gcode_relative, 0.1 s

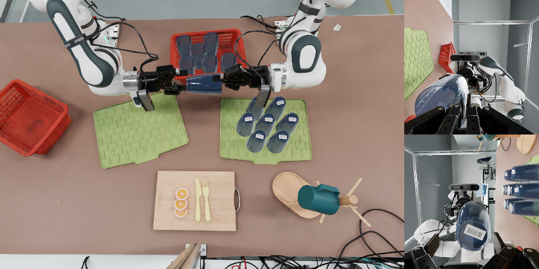R 406 -4 306, -2 100 3, 1 3 -100, 90. L 417 88 330, 1 -100 -3, 0 -3 100, 7. Camera 891 64 1040, -35 -3 -93, 0 100 -3

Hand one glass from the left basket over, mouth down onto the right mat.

T1 G91 G1 X0.1 Y3.9 Z0.0 A0.0 B0.0 C0.0 S89.1
T2 G91 G1 X0.0 Y0.0 Z0.0 A0.0 B0.0 C0.0 S0.1
